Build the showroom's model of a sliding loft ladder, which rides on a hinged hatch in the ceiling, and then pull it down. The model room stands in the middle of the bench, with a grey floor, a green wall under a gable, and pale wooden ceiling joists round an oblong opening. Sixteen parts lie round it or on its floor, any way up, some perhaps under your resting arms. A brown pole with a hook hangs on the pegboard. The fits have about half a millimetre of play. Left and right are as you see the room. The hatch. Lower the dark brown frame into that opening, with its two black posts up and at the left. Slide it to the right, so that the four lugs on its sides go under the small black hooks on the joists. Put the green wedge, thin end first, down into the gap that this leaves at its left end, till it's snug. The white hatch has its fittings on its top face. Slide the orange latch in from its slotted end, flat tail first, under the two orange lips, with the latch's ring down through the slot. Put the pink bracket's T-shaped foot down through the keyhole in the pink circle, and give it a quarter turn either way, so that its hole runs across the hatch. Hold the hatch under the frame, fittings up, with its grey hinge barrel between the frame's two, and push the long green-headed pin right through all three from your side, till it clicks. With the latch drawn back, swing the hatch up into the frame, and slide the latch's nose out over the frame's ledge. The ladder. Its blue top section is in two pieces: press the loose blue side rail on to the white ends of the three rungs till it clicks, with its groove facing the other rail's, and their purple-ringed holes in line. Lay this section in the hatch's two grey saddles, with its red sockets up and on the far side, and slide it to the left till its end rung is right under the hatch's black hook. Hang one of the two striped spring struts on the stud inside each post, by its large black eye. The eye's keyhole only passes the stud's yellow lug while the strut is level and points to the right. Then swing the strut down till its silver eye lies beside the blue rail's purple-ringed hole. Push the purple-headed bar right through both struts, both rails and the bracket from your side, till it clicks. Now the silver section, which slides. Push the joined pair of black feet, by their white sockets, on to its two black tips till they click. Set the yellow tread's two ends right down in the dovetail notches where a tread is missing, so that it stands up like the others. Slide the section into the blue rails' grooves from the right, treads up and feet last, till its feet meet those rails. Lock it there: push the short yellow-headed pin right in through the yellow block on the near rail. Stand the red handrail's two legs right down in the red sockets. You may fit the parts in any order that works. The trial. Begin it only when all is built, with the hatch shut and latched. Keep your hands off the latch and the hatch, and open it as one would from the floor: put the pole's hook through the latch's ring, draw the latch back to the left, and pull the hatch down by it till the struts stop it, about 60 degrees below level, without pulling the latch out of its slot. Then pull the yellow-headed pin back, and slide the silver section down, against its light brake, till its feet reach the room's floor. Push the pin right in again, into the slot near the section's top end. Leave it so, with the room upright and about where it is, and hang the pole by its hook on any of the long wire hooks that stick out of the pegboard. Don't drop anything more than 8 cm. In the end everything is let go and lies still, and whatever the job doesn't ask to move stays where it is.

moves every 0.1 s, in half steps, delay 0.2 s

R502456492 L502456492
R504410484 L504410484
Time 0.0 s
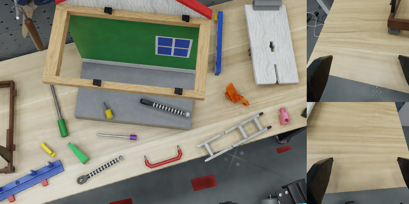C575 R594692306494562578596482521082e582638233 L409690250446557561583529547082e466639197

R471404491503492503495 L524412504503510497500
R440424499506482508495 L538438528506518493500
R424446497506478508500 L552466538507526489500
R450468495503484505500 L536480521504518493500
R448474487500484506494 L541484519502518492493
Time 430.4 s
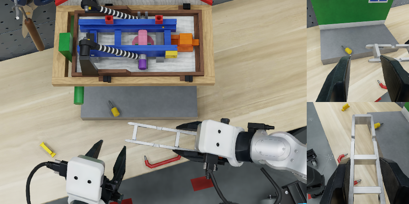C575 R508681279415547523523494597035e581635248 L481671277522541588597490480034e463635193

R492522473493522504490 L456540495482456499495
R493510478497506503490 L456540495482456497500
R490502481 L454540493482456497495
R489500479 L457540491482456499500
R487502476 L457538491482456499500
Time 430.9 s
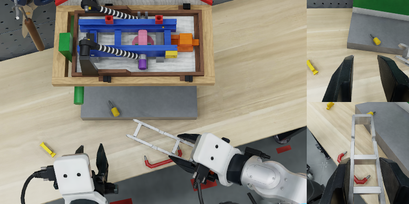C575 R508685278419546537541498591035e579638241 L472678277496550586599488511028e468639194

R487500476 L457538491480456499500
R490498481 L458536487480456497500
R493498488 L460536486480456499500
R495498495 L462534486480460499500
L468530488482466499500
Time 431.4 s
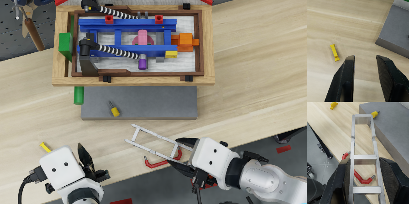C575 R507685275418546535539499592035e579639241 L461685277466561572587491548026e475643199

L474528487484472498500
L482524489486478497500
L487520493488482497500
L489518495490486498500
L493516496490488499500
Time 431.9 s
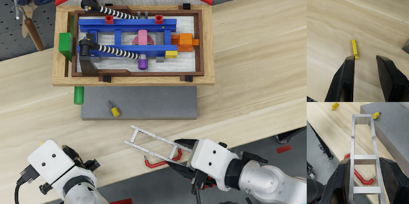C575 R507685275418546535539499592035e579639241 L455689276453567558575496566026e478646205

L493516496490488499500
L495516497490488498500
L497512495494492499500
L503508495
L507504498
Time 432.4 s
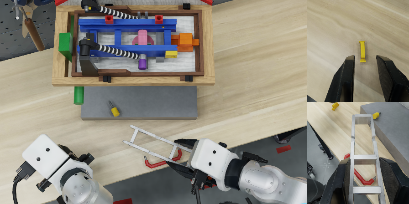C575 R507685275418546535539499592035e579639241 L452692276448570548568499574026e479647209

L507504498
L507504498
L507504498
L506502500
L506502500
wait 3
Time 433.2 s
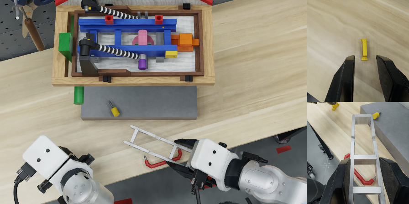C575 R507685275418545535539499592035e579639241 L452692276448571548567499574026e479647210

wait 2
L492508506
L487514509
L485516511500498500500
L486510507
L486508507
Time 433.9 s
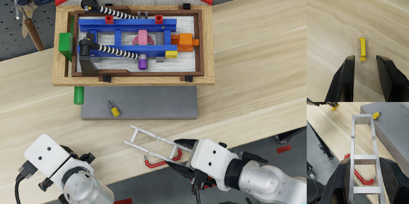C575 R507685275418545535539499592035e579639241 L452694277448571547567500574026e479647211

L488508507
L487510509
L485510509
L485508509
L488504505
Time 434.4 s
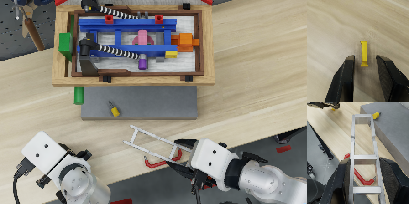C575 R507685275418545535539499592035e579639241 L450697278448571547567500574026e479647213

L491500502
L493496502
L493496502
L493496502
L493496502
L495496503
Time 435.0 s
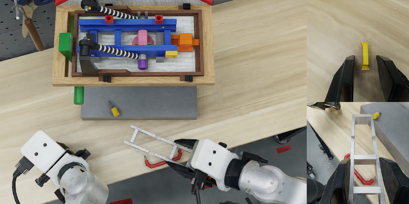C575 R507685275418545535539499592035e579639241 L449698278448571547567500575026e478647214

L497498503
hold
hold
hold
hold
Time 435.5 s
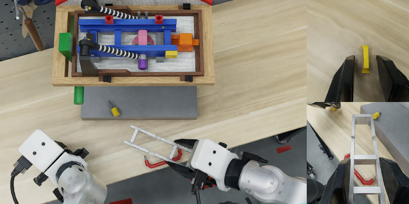C575 R507685275418545535539499592035e579639241 L449697279448571547567500574026e478647214

L500500500500500500475
L500500500500500500475
L500500500500500500489
hold
hold
hold
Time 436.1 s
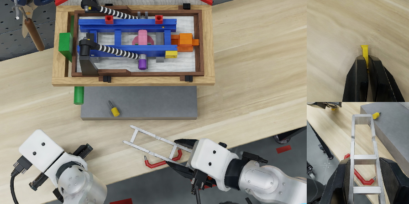C575 R507685275418545535539499592035e579639241 L449697279447571547567500574005e478647214

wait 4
L501484496
L501470494
L504458493
L505456495
L525460500500516498496
L546464506500532500496
L564474506500544502496
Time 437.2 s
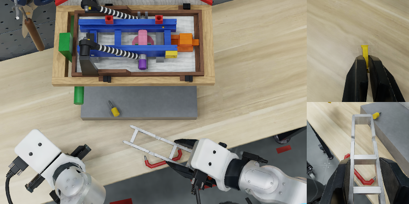C575 R507685275418545535539499592035e579639241 L449691278448570548568500574005e477647211

L575480505500548500496
L576482503504548501496
L574482500506548501496
L574474502505548503496
L575468507505546505496
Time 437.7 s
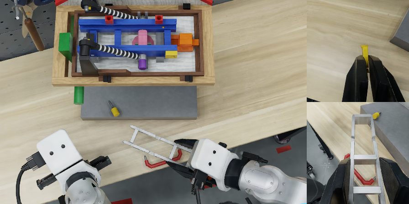C575 R507685275418545535539499592035e579639241 L462685278466569563589502546005e473645205

L577466505502546507496
L578468503500546506496
L578472501500548506496
L579476499499548504496
L577484497498546501496
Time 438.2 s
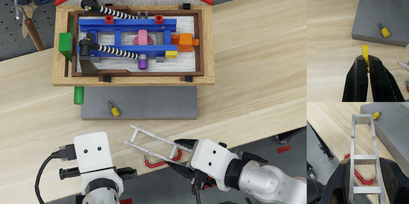C575 R507685275418545535539499592035e579639241 L478678279486567573599507512005e468643204

L573490496496544501496
L553498495496530499496
L545502493496526499496
L543504494497524497496
L540504498496524499496
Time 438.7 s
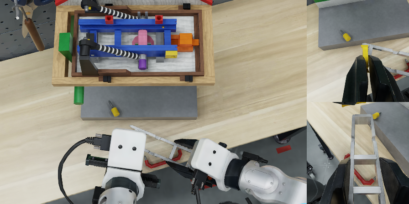C575 R507685275418545535539499592035e579639241 L491676279506568573598508484005e465642208

L532504496496520499496
L524508496496516499496
L520510495496514499496
L519508499496512499496
L519506499497512497496
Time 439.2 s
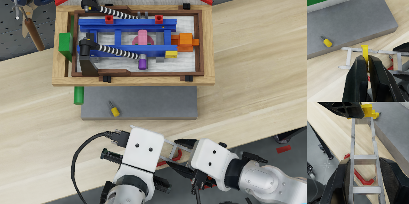C575 R507685275418545535539499592035e579639241 L497677279518569570595507469005e464642212

L517506498497512497496
L515508498496510499496
L508504500
L504502499
hold
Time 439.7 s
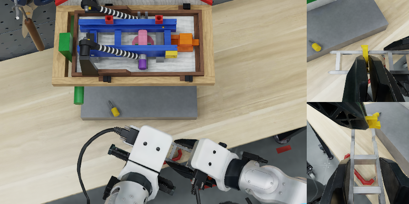C575 R507685275418545535539499592035e579639241 L500678279524570567592506461005e463641214

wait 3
L502506499
L500510498499498498496
L500512498
L500514498
L502514499499498496496
L502514499
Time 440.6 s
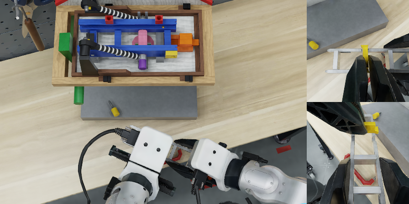C575 R507685275418545535539499592035e579639241 L500680278524571567592505461006e463641213

L502508500
hold
hold
hold
hold
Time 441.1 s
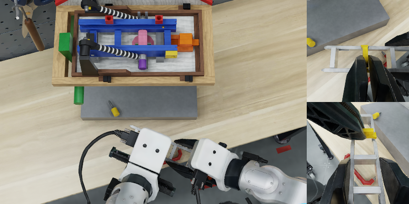C575 R507685275418545535539499592035e579639241 L501682278524571566592504462006e463642213

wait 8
L500502500
L500506500
L500508500498502500496
L500508500
L500508500
L500508500
L500506500
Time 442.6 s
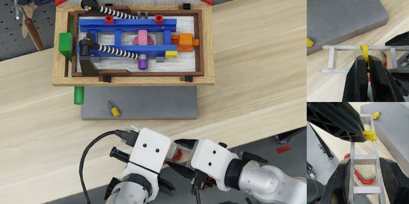C575 R507686275418546535539499592035e579639241 L501684278525571566592503462005e464642213

hold
hold
hold
hold
hold
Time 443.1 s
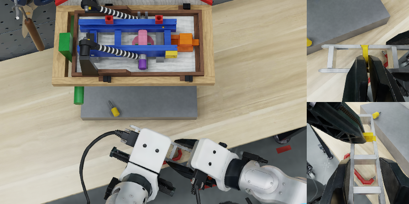C575 R507686275418546535539499592035e579639241 L501684279525571566592503461005e464642213

L500502498498502500514
L500500500498502500513
L498500500500500500509
hold
hold
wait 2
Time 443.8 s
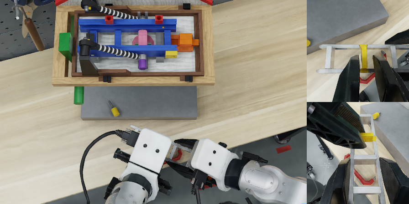C575 R507685275418545535539499592035e579639241 L501684278526571565592503461017e463641212

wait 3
L497488489
L491476477
L489464470
L490458473
L469474478500490492500
L443490481498478483500
